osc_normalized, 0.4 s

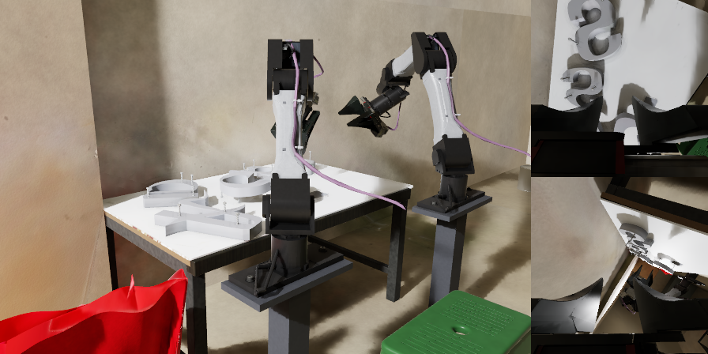R 430 -399 154, 54 63 -56, -83 29 -47, 59. L 381 -107 109, 21 -50 -84, -94 -33 -4, 58. Camera -538 835 378, 71 -65 -26, -67 -74 0

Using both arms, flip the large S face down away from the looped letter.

[0.000, 0.000, 0.000, 0.000, 0.000, 0.000, -0.35, -0.103, 0.287, 0.046, 0.146, 0.033, -0.015, -0.34]
